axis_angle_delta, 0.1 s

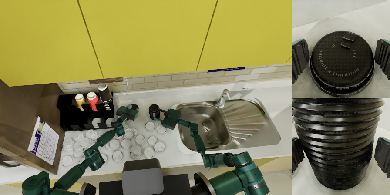R 586 -144 51, 55 79 -26, 82 -57 0, 77. L 686 54 29, 74 -35 -57, -43 -90 0, 72. Camera -96 -13 1300, 57 -3 -82, -9 -100 -2

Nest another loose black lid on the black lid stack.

right position: 0.0 0.0 0.0; rotation: -0.74 -0.56 0.38 0.1; gripper: 7.4
left position: 0.0 0.2 1.7; rotation: -0.63 -0.78 0.03 0.1; gripper: 6.9
